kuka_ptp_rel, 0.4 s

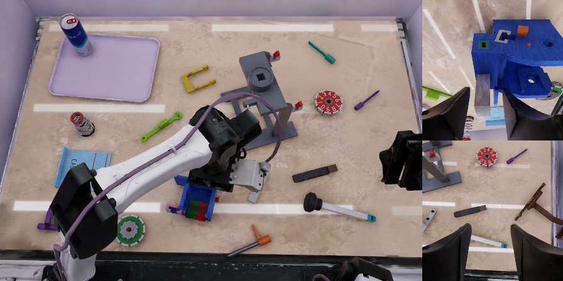R joints -20 49 70 -58 -19 -15, 228 -337 286, 82 5 -57, 6 -100 0, 50. L joints -53 116 99 -73 0 50, 244 37 93, -1 2 -100, -98 19 1, 41. Camera 1 -10 907, 37 3 -93, 2 -100 -2

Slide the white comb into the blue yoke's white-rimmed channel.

R: GRIP(50.1)
L: PTP_REL {A1 -0.07, A2 0.85, A3 6.36, A4 -5.32, A5 -0.11, A6 -0.05}
L: GRIP(40.8)
